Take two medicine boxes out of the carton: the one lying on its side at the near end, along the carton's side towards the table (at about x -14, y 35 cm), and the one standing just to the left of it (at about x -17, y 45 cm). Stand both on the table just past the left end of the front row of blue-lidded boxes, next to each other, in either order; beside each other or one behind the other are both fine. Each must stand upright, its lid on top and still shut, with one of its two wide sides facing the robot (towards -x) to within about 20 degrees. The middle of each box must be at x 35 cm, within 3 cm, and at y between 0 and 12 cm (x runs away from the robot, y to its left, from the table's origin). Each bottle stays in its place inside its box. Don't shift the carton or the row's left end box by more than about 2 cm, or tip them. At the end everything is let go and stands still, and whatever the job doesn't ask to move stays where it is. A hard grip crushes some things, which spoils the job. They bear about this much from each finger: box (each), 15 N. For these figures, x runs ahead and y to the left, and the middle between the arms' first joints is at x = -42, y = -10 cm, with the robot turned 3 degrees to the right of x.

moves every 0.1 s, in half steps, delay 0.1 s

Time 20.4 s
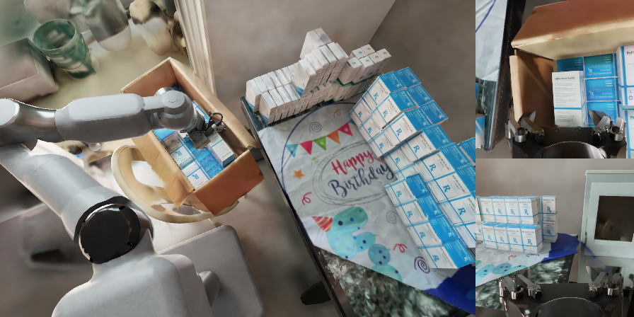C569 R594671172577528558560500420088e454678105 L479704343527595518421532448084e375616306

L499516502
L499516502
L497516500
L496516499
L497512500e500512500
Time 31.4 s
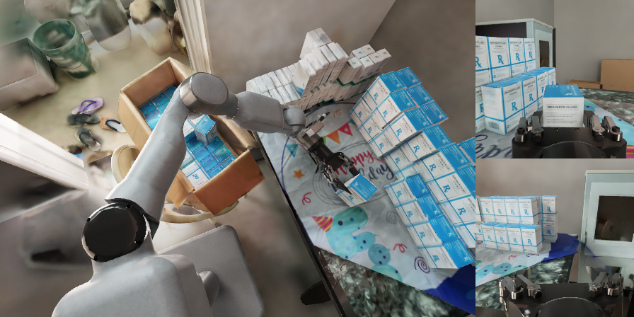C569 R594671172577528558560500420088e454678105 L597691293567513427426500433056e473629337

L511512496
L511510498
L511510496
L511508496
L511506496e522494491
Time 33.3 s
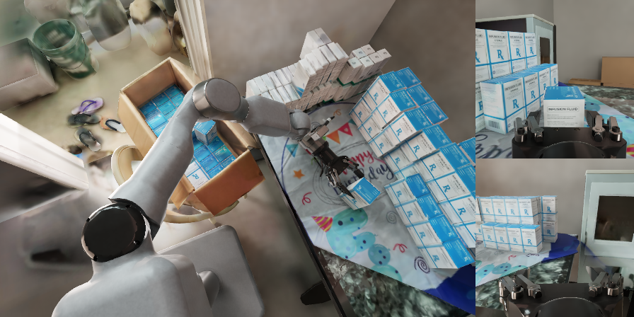C569 R594671172577528558560500420088e454678105 L601694292569515429428500430069e477626335

L494448505500474513513
L492440501501470516510
L489442492499468514512
L488452486499468514507
L486472479501468516500
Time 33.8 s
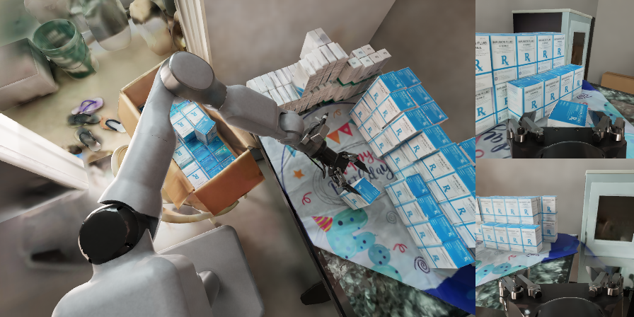C569 R594671172577528558560500420088e454678105 L600683294584527452453492412086e464613340

L488482476499468514500
L486490469499470514500
L486494472501468516500
L488492473501468516500
L490492470499470514500
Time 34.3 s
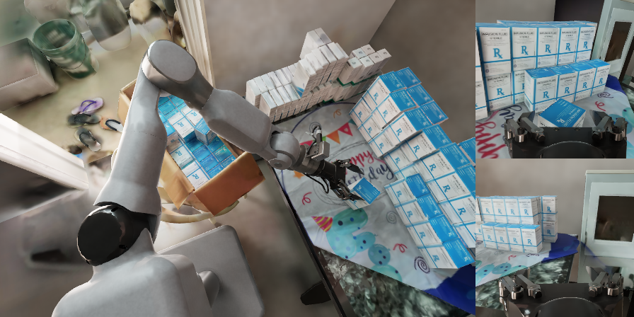C569 R594671172577528558560500420088e454678105 L597683292590541482485489402086e460608340

L491490468499470514500
L492492471501468516500
L493490470501468516500
L493490470499470514500
L496490472500470513500
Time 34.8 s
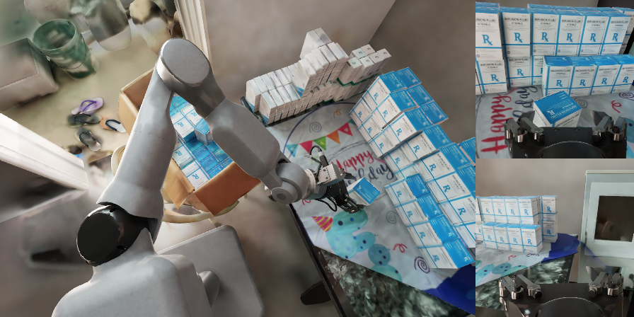C569 R594671172577528558560500420088e454678105 L595683287584554510518489402086e472604337

L496492475502468514500
L496492472501468516500
L498490476501468516500
L499484482502468514500
L496480485500466513500
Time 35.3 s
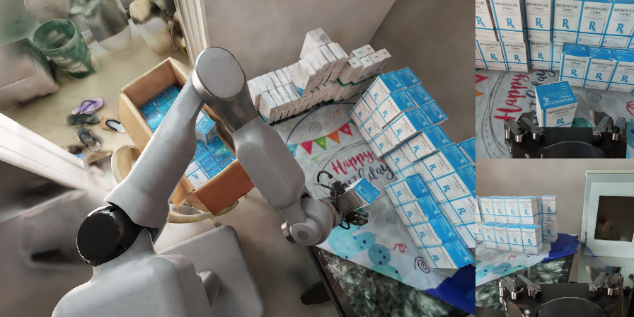C569 R594671172577528558560500420088e454678105 L592683283567566534549496413086e491600327

L496476485500466513500
L498474486502466514500
L502480491501480506500e536460455
L508488496e510468480
L502494507
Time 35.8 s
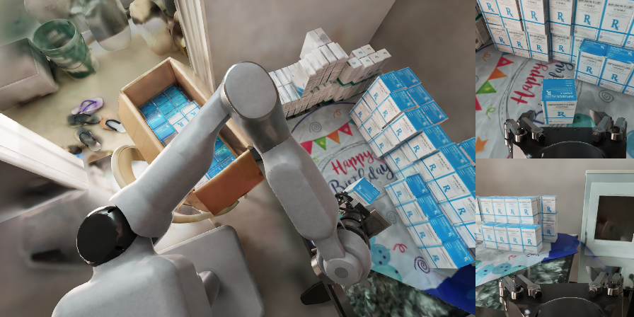C569 R594671172577528558560500420088e454678105 L590679280552571547566501425086e503596316

hold
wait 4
L511512508
L520524517
L526540529
L530548533e512506491
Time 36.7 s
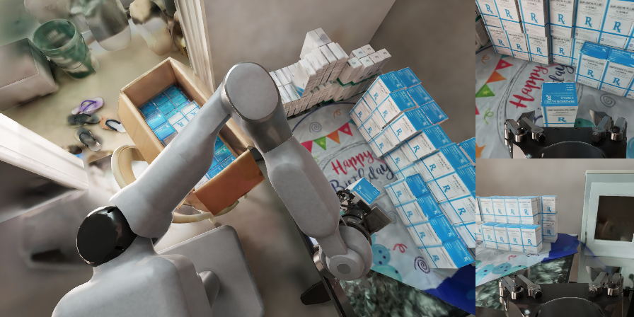C569 R594671172577528558560500420088e454678105 L594682283553570547566500425086e504596316

L531550536500498503495e513506490
L532544537502498501495
L526536529500498500493
L518534523500498503495
L510518510502500501491
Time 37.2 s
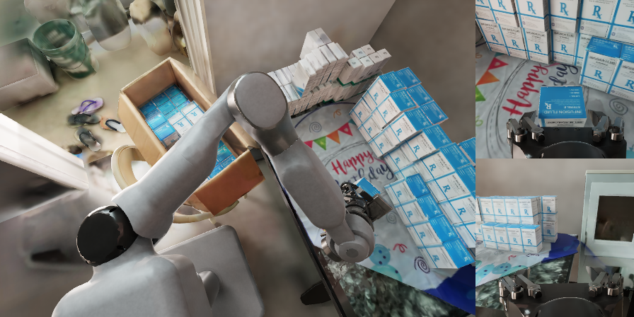C569 R594671172577528558560500420088e454678105 L601692290552571548567501426080e506599315

L503508502500500500491
L500502500500500500491
L498502499500500500491
L498502499500500500491
L498502499500500500491
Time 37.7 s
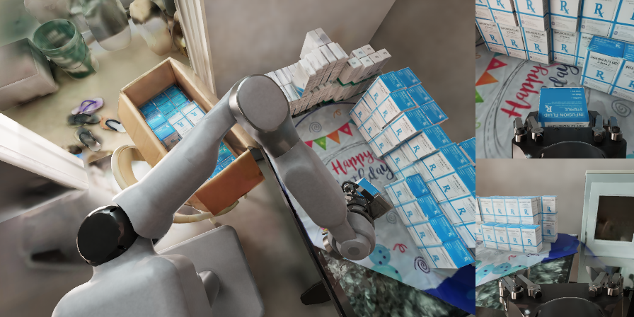C569 R594671172577528558560500420088e454678105 L602693291552570548567501426068e506600315

L498502499499500502495
L498502499499500502495
L507488508500502500495
L515472514500504500506
L529466532500512500500
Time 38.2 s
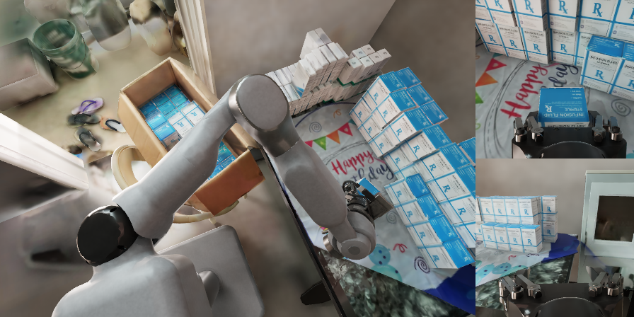C569 R594671172577528558560500420088e454678105 L602692291552571547565502424068e505600316

L544464548500520497500
L546478562500524497500
L545488564501528498500
L547494560501522498500
L551494558501516498500
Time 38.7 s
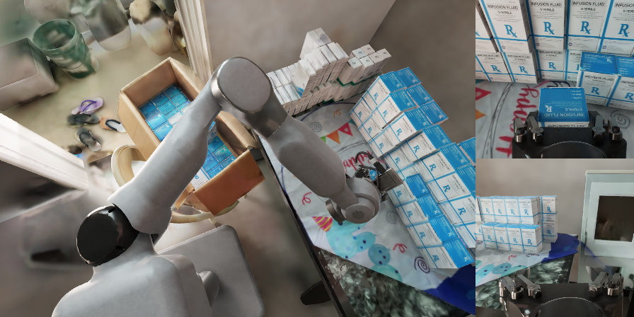C569 R594671172577528558560500420088e454678105 L613689302562571533545502411068e498598322

L534492535501508498500
L530496530
L537500520
L542500521498500499500e516516492
L526496515e507514498
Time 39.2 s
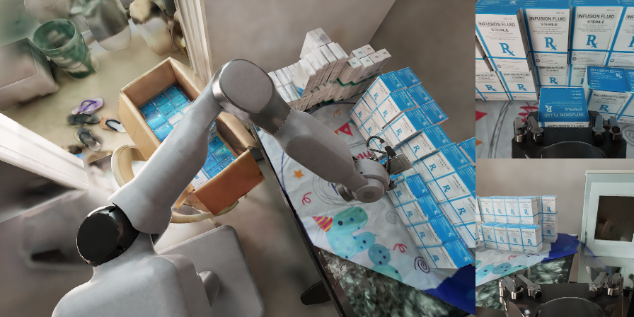C569 R594671172577528558560500420088e454678105 L622689308563571530541502409068e499600322

L520500513
L520504507
L520508507
L515506506
L512504507
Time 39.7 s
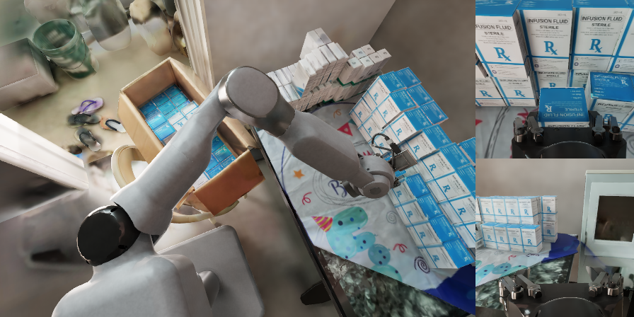C569 R594671172577528558560500420088e454678105 L626692310563571530542501409068e501602320

L512504507
L514504508
L512504507
L508500506
L503500502
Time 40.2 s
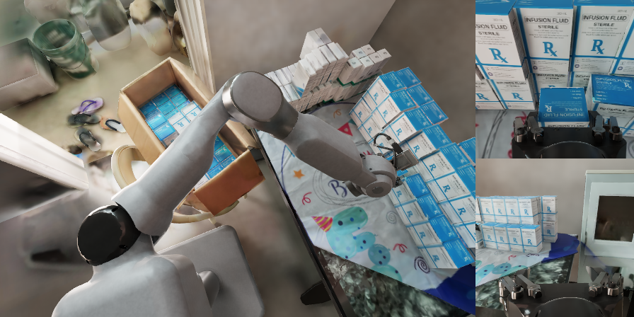C569 R594671172577528558560500420088e454678105 L628693311564571530542501409068e503604319

hold
hold
L500500503500500500514
L500500503500500500509
L499498502501500498505
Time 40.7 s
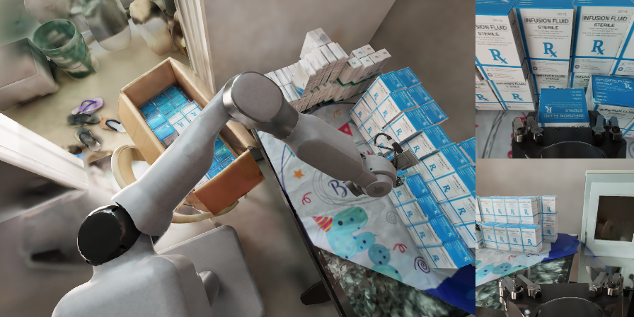C569 R594671172577528558560500420088e454678105 L629693311564571530542501409077e503604319

hold
hold
hold
L488486496
L476472489
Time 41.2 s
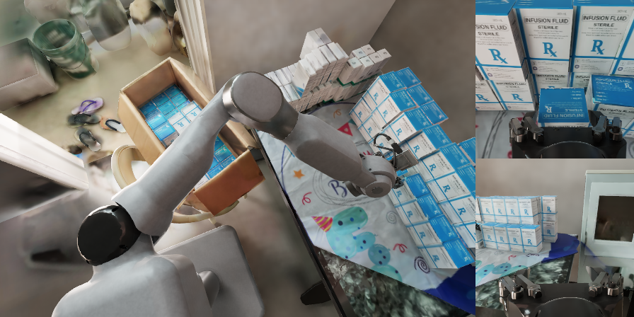C569 R594671172577528558560500420088e454678105 L628693311564571530542501409077e501602320

L458448479
L447434470
L441442478500504500500
L436458489501508498500
L434470501500506497500
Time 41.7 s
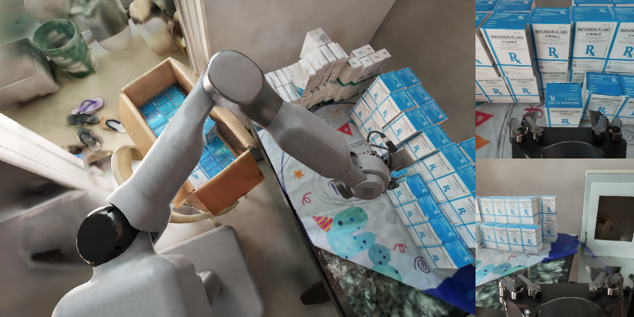C569 R594671172577528558560500420088e454678105 L614681307564571530540502408077e491596326

L433484510500506497500
L432492517501508498500
L430498520501510498500
L431498519500510497500
L430498517500510497500
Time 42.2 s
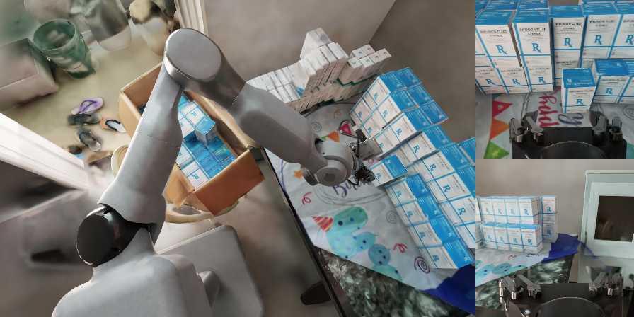C569 R594671172577528558560500420088e454678105 L597678312568569525534501406077e471595335

L431498519500510497500
L431498519500508497504
L430498520501508496500
L432498517501510496500
L431498519500508497500
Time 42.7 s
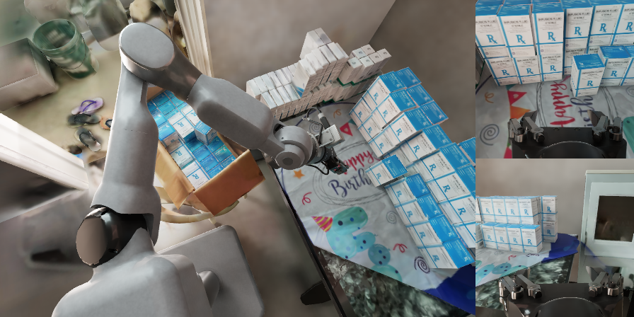C569 R594671172577528558560500420088e454678105 L580678318572567520526502403080e448600340

L430496520500508497500
L433496520500508497500
L433498520500508497500
L433496520500508497500
L433496520500508497500
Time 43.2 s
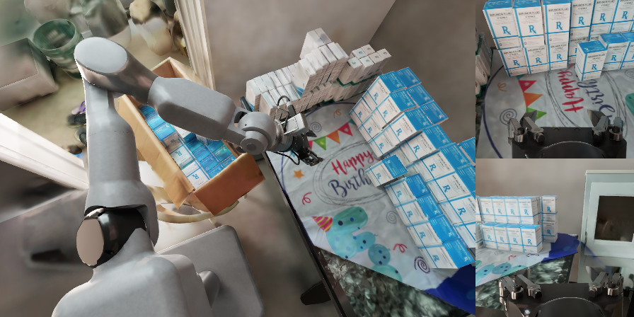C569 R594671172577528558560500420088e454678105 L562678324574566515518502402080e422611338

L436494519501508496505
L434494521501508496505
L437494520498508496500
L438492523498508496500
L436492525500508497500
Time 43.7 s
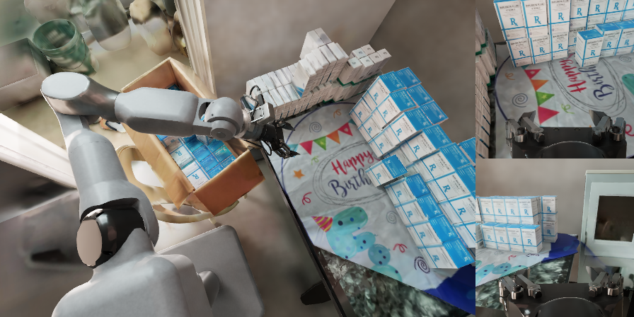C569 R594671172577528558560500420088e454678105 L545678330576564508509502400084e399625328

L435494527501508498500e431512449
L435498527501510498500e439490452
L430502530502512501500
L429504532502510501500
L433502533502510501500
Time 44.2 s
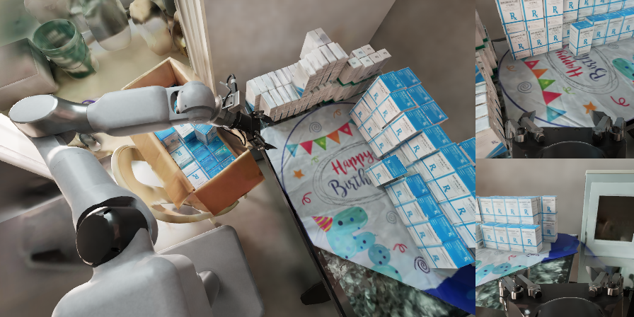C569 R594671172577528558560500420088e454678105 L528678335577564500498503400084e384627316

L432504531502512504500e465460466
L433502533502512504500e470448473
L429508532504514505500
L429510532504514505500
L432508531501514506500
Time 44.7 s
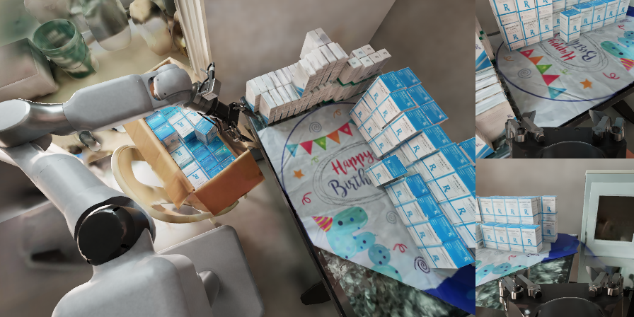C569 R594671172577528558560500420088e454678105 L511680341574567491484504401084e377621309

L432508531502514507500e491466488
L430508533502516507500e493468492
L430510530502516507500
L433510533504516508500
L432512531503518510500
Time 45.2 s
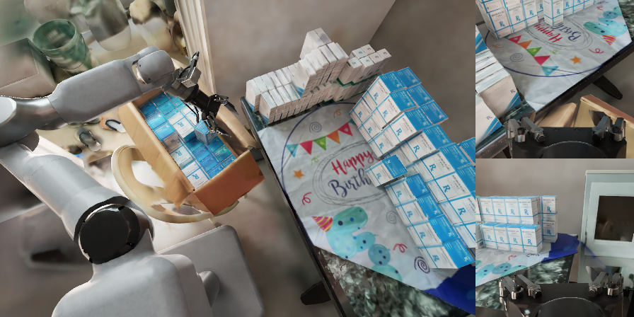C569 R594671172577528558560500420088e454678105 L494682347567572480468504405084e375616306

L434510531502516507500
L434510531502516507500e504502505
L431510529501518508500e507502508
L437508530502518507500
L440518530502516507500
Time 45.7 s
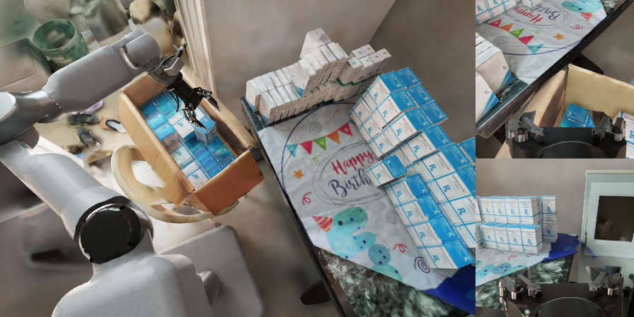C569 R594671172577528558560500420088e454678105 L476685353558576471452502412084e376615308

L442526531502514507500
L446528529502512507500
L466518519502506504500
L481522516
L486528512
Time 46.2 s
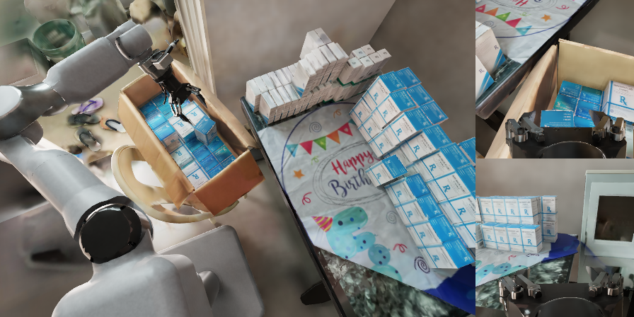C569 R594671172577528558560500420088e454678105 L465690359552579467445502417084e378615310

L486528515
L490522513
L494518511
L497514508500502500500e510494510
L498512506e510494510
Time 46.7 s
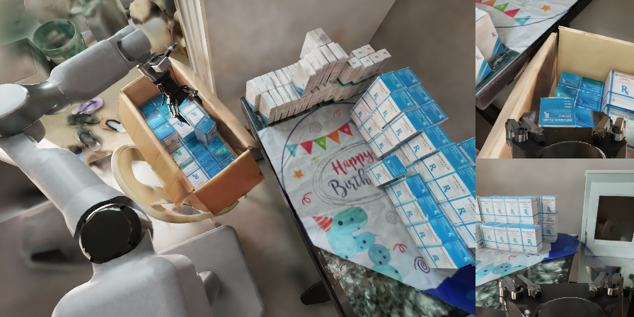C569 R594671172577528558560500420088e454678105 L463696362552579467445502417084e379615312

L495512506
L495512506
L497512508
L499508504
L500504503
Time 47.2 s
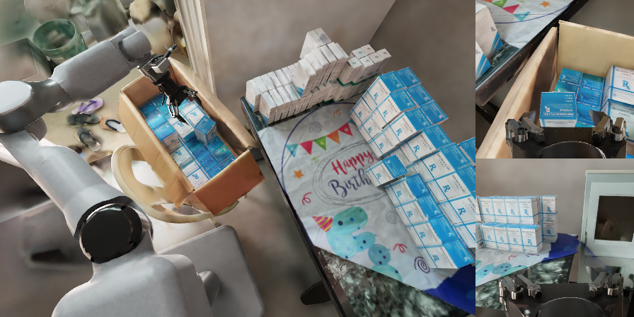C569 R594671172577528558560500420088e454678105 L461699363551579467445501417084e380614313

hold
L504500501
L504498501
L504498501
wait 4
L507510498
L514522495
L516534489499502502495
L517538488499504502495
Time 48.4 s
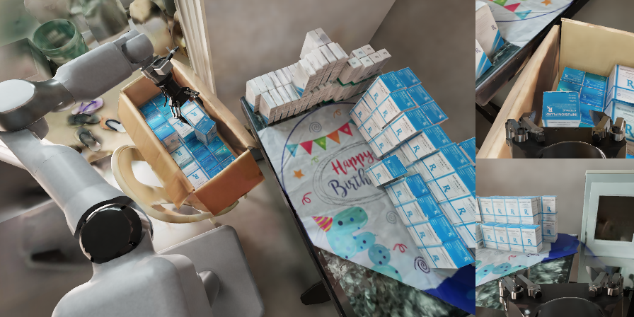C569 R594671172577528558560500420088e454678105 L464702363552579467444502417083e381614314

L516544485499502502495
L515548484
L512542484
L510534487
L503518492498500499495
